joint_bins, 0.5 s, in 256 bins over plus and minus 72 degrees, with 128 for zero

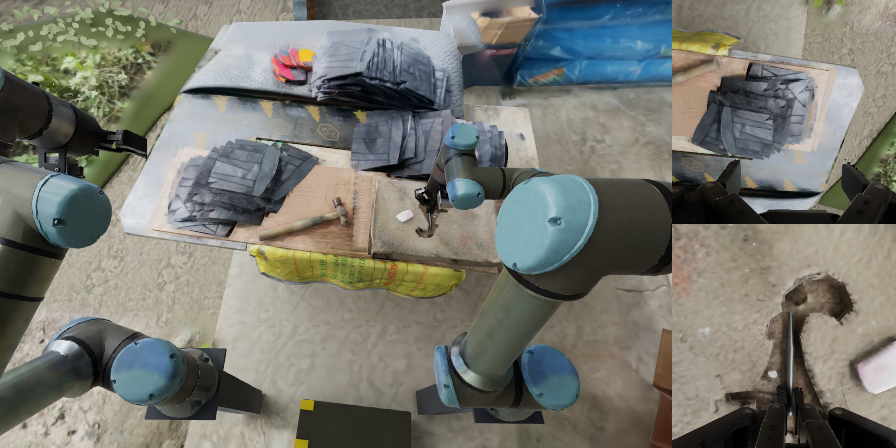R joints 89 -73 119 -136 -90 1, 498 -264 28, 0 1 -100, 3 100 1, 7. L joints 73 -127 113 -103 -82 -15, 368 450 411, 47 0 -88, 0 100 0, 88. Camera -90 36 935, 50 -1 -86, 1 -100 2

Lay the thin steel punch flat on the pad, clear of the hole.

128 121 125 138 128 128 1 128 128 128 128 128 128 255
